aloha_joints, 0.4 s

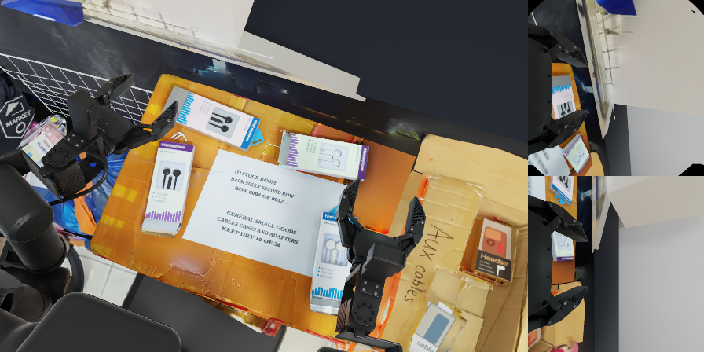R joints 4 -14 -19 -155 -34 72 -5, 485 -258 213, 96 13 -26, 13 -99 1, 101. L joints -4 7 13 -159 33 89 9, 470 217 195, 93 -14 -35, -14 -99 3, 100. Camera 246 -118 1001, 19 9 -98, 44 -90 0
[-0.062, 0.129, 0.228, -2.767, 0.572, 1.557, 0.162, 0.93, 0.073, -0.244, -0.331, -2.712, -0.593, 1.263, -0.092, 0.93]

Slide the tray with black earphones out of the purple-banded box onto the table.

[-0.193, 0.321, 0.240, -2.450, 1.772, 1.470, 1.288, 0.93, 0.095, -0.280, -0.410, -2.680, -0.646, 1.233, -0.067, 0.93]
